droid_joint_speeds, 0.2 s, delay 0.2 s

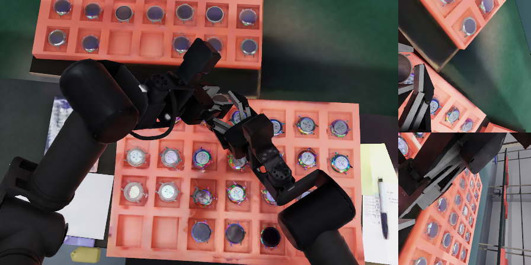R joints -5 -21 30 -117 -19 32 1, 475 6 144, 75 59 -29, 62 -79 0, 55. L joints -37 21 -28 -107 52 83 -1, 481 8 157, 33 -59 -73, -72 -66 21, 42. Camera 212 23 948, 24 2 -97, 10 -99 0

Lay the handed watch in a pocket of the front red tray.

[0.00, 0.00, 0.00, 0.00, 0.00, -0.01, 0.00, 0.74, 0.00, 0.00, 0.00, 0.00, 0.00, 0.01, 0.02, 0.50]
